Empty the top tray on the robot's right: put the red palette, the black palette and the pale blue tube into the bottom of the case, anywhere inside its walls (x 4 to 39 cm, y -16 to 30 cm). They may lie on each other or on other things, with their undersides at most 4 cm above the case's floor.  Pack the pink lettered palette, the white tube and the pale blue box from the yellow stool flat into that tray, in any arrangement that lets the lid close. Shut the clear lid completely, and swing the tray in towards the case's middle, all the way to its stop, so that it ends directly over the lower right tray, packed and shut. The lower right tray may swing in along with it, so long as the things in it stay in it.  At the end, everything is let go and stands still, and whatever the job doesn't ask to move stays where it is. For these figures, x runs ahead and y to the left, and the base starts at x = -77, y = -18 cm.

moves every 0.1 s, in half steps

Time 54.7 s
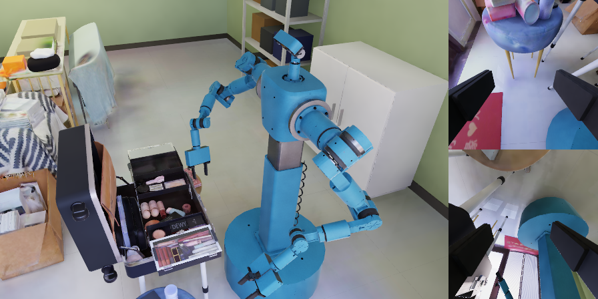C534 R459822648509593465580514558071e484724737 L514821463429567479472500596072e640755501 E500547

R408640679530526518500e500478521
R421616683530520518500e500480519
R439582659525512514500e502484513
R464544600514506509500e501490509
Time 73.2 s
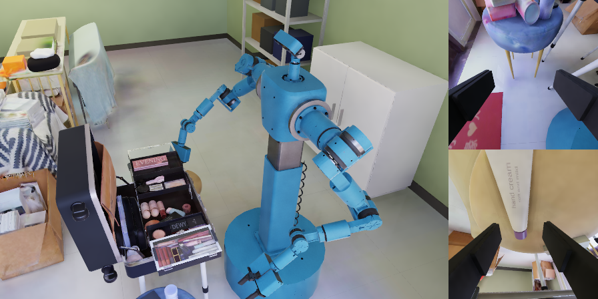C534 R419844695478594475577501436051e493731738 L515821463429567479471500596072e640755501 E500547

R496506499
R499506497
R499504497
R499504497501498498500
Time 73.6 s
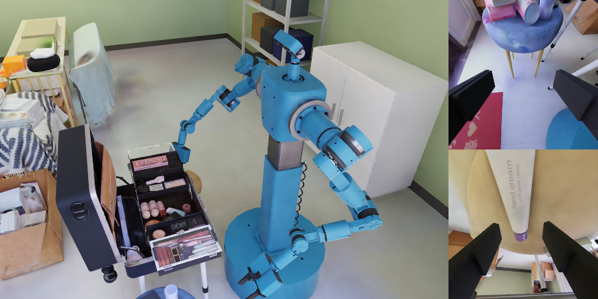C534 R418845695479595476577501437051e492731737 L515821463429567479471500596072e640755501 E500547

R498504499
R496504499
R498504499
R498504499
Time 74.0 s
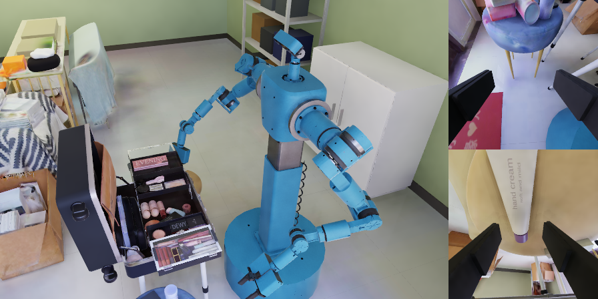C534 R418846695479595476578501437051e492732736 L515821463429567479471500596072e640755501 E500547

R498504499
hold
hold
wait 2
R493504496498498499500
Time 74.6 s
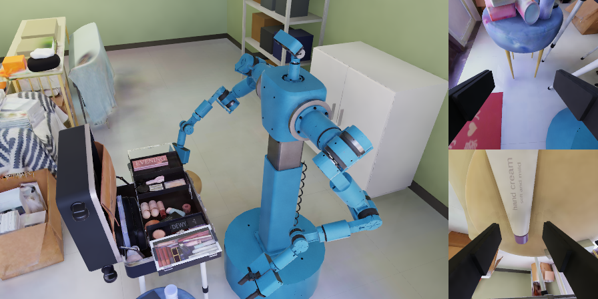C534 R418847695480595475578501437051e491732735 L515821463429567479471500596072e640755501 E500547

R485506493494496500500
R489516494
R496524499
R499528497
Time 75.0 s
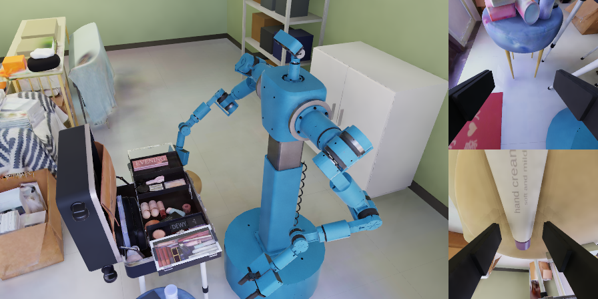C534 R416851694480594473579499439051e490734731 L514821463429567479472500596072e640755501 E500547

R501524498
R501516498
R500508500
R500504500500500500468
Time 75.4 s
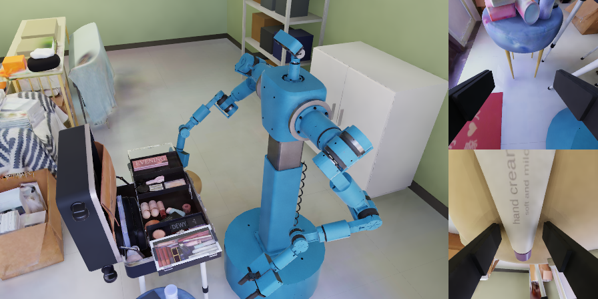C534 R417854694480594473579499439046e489736728 L514821463429567479472500596072e640755501 E500547

R500500500500500500468
R501500498500500500480
R500500500500500500486
R500500500500500500487
R500500500500500500487
R501494503
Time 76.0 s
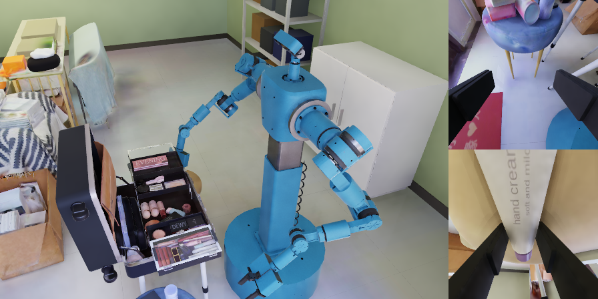C534 R416854694480594473579499439034e489736729 L514821463429567479472500596072e640755501 E500547

R505488506
R510454501503502499490
R517422499503506499490
R531414501505510497490
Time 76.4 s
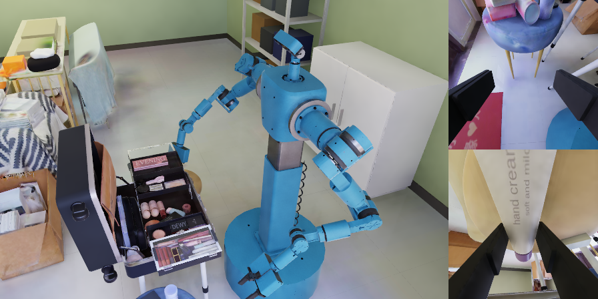C534 R419842693480595475576499435034e492730738 L515821463429567479471500596072e640755501 E500547

R542420499508516494490
R544420493509516492490
R544420493507518492490
R542418492506518494490
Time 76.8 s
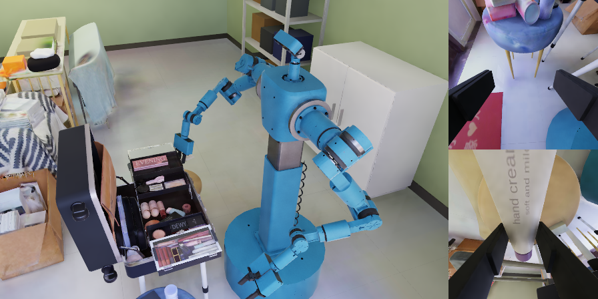C534 R429825692483597483566499425034e496722747 L515821463429567479471500596072e640755501 E500547

R545418491508516494490
R543416491508518494490
R543416491508518494490
R536414486508516494490
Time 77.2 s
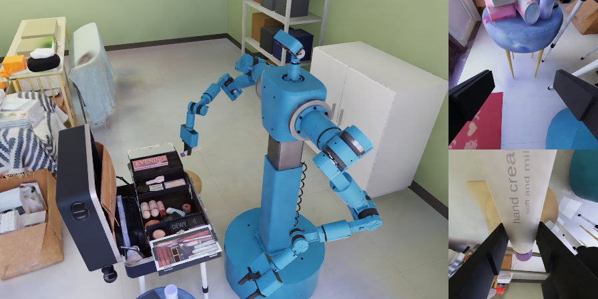C534 R439807690487599492555501417034e497718751 L515821463429567479471500596072e640755501 E500547

R527412481506518494490
R506412475506520494490
R487412469506518494490
R475412465506516495490
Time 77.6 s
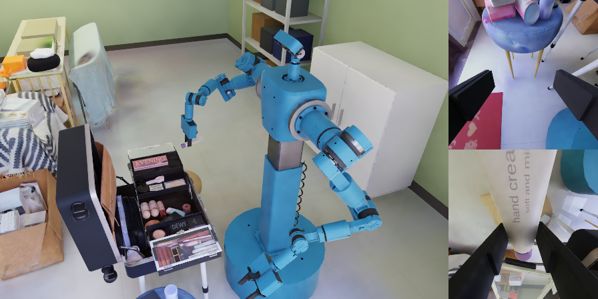C534 R441789686493600500542503409033e489716747 L514821463429567479472500596072e640755501 E500547

R470414468506518495490
R467412466506518495490
R469410465506516495490e430498436
R480448477503508499490e461502458
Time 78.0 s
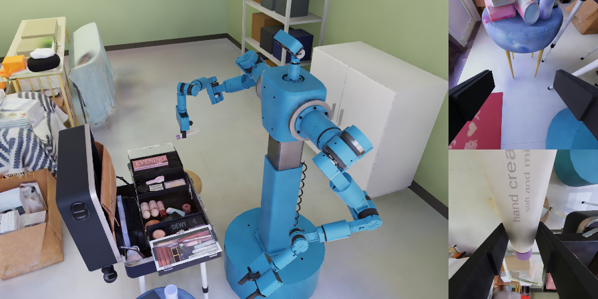C534 R435771679497600505531506405033e476716737 L515821463429567479471500596072e640755501 E500547

R493486487
hold
hold
hold
R483502486499500502490e494506487
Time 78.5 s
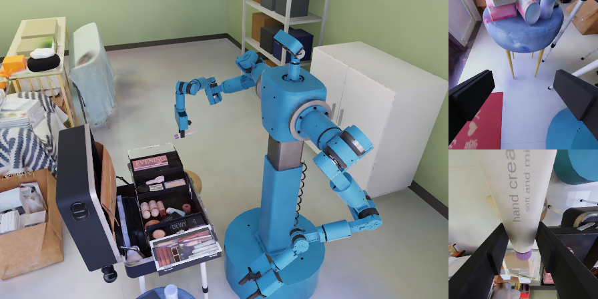C534 R434770677496600504531505405033e473717733 L515821463429567479471500596072e640755501 E500547

R446508447493502510490e479524455
R403514397486500519490e469544414
R380518363483500522490e461556378
R375520339485500522490e463558350
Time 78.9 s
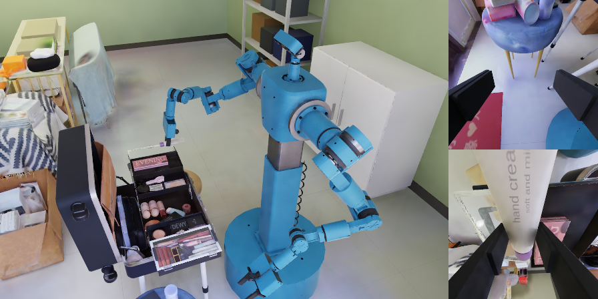C534 R412774656482598496529501404033e468725715 L514821463429567479472500596072e640755501 E500547

R387518326487498521490e471552332
R412520334490496518490e487540336
R438516346493494515490e497530350
R465514378496494511490e505518380
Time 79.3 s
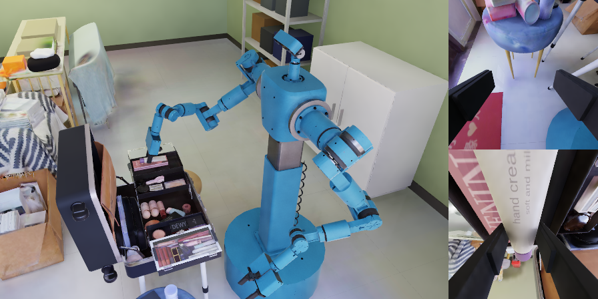C534 R394777623469594489532500405033e465733684 L515821463429567479471500596072e640755501 E500547

R484508424500496506490e507508427
R497504470e503502470
R500500494
hold
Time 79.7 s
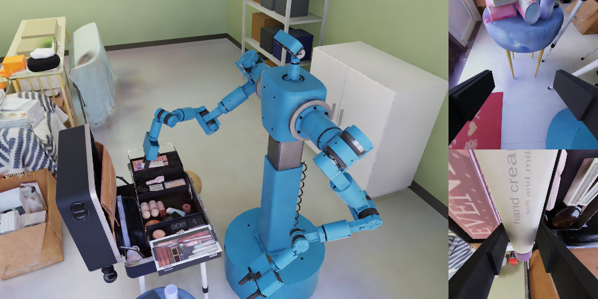C534 R393778616468594489533500406033e465734675 L515821463429567478471500596072e640755501 E500547

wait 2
R499510502
R498522506
R498528506
R498528508
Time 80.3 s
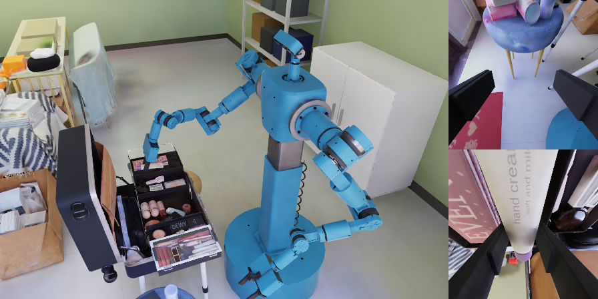C534 R392781616467594488533500406033e466735676 L515821463429567479471500596072e640755501 E500547

R498522506
R502522501
R503526499
R503524499
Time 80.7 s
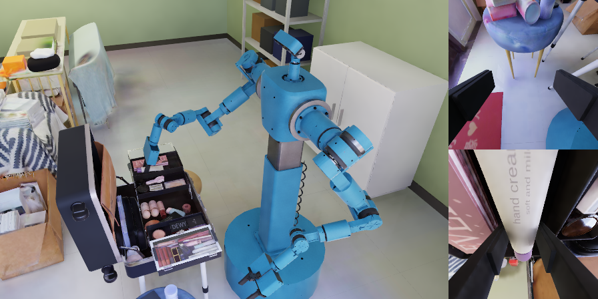C534 R392786617467594489533500406033e467737677 L515821463429567479471500596072e640755501 E500547

R501516498
R501510498
R500504500500500500514
R500500500500500500510
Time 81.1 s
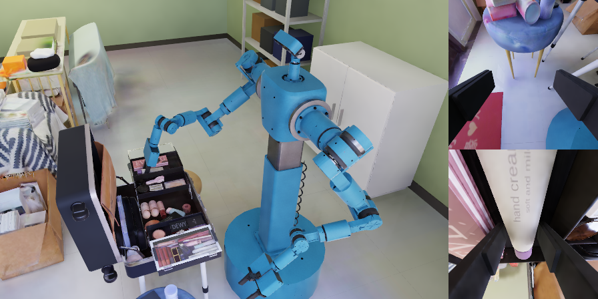C534 R392788617467594489533500406041e468737677 L515821463429567479471500596072e640755501 E500547

hold
hold
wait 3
R499494502
R499486502
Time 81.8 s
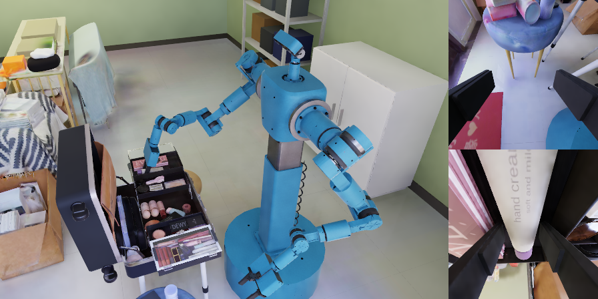C534 R392788618467594489533501406043e468737677 L515821463429567479471500596072e640755501 E500547

R503458505497500501500
R506432506497498503500
R522436524489496513500
R538444539481496521500
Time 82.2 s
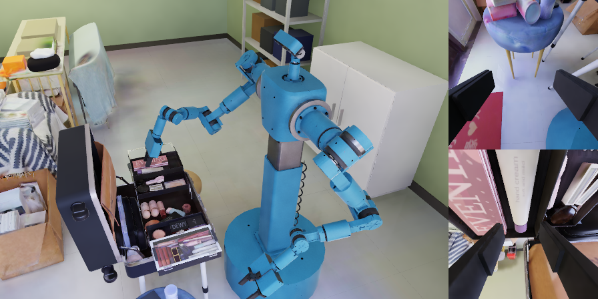C534 R395775619461590482536497407043e470739684 L515821463429567478471500596072e640755502 E500547

R548454553481496521528
R547450551480494523528
R539452557480494523516
R530454562481494521500
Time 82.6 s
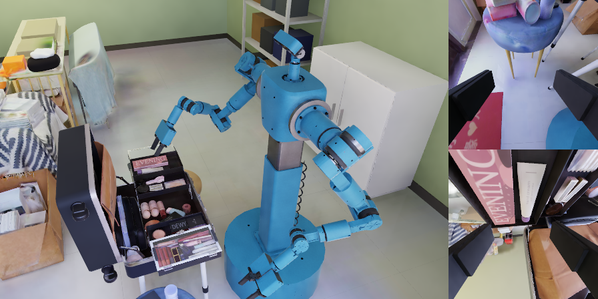C534 R404764631448578467541489410071e484746703 L515821463429567479471500596072e640755501 E500547

R527454565481494521500
R527456567481496521500
R514478542490500511500
R504502514
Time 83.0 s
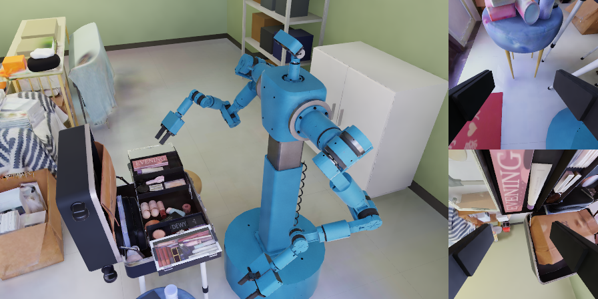C534 R408756642439567458544485412071e497748718 L514821463429567479472500596072e640755501 E500547

R500502500
hold
hold
R510514514501500498500e510494520
R534552551502502492500e543482568
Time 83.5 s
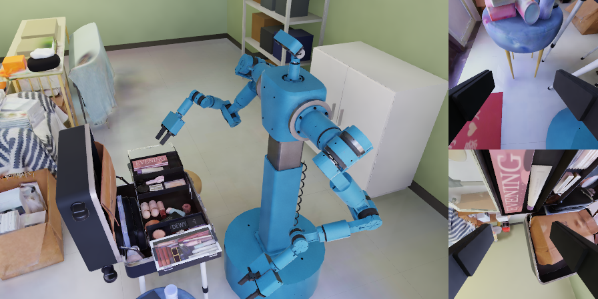C534 R410759644440568458544484412071e500746723 L515821463429567479471500596072e640755501 E500547

R566592588507504485500e576458617
R595610610511502480500e591430641
R612606616509500478500e591406641
R603582596509500480500e570406609
